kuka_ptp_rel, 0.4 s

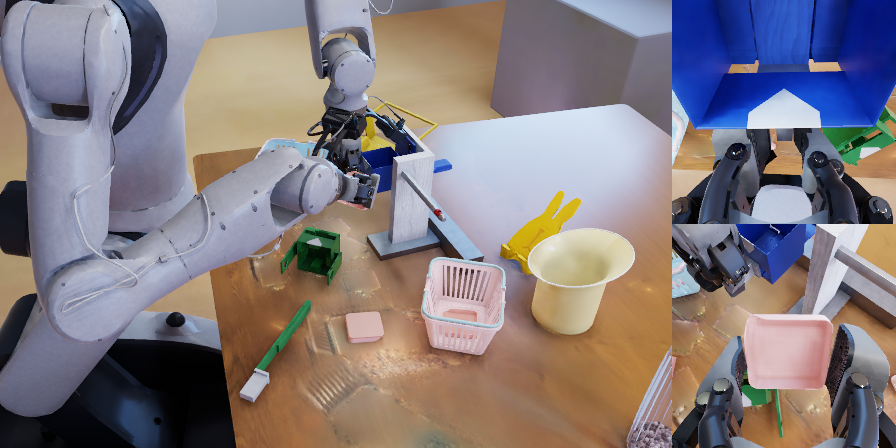R joints -86 -63 64 -120 -64 -24 44, 354 -1 189, 43 75 -50, 87 -50 0, 63. L joints 150 82 -118 -104 -109 28 1, 343 128 113, 2 1 -100, 31 -95 0, 13. Camera 282 -989 822, 3 81 -59, 100 -3 0

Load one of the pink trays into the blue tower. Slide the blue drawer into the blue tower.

R: GRIP(45.1)
L: PTP_REL {A1 -0.37, A2 -0.20, A3 -0.01, A4 -0.15, A5 0.05, A6 -0.15, A7 -0.09}
L: GRIP(26.8)
